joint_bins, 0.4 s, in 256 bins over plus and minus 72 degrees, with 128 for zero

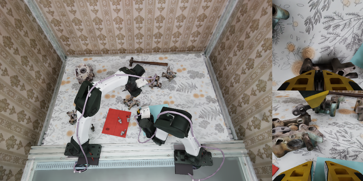R joints 66 119 26 69 43 17, 259 -12 33, 89 33 -31, 34 -94 -1, 14. L joints -36 121 98 -56 2 14, 355 32 76, 12 -14 -98, -77 -64 0, 6. Camera -152 -30 946, 52 6 -85, 7 -100 -3

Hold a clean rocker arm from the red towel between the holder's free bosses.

127 129 131 125 127 128 0 127 131 131 125 127 127 0
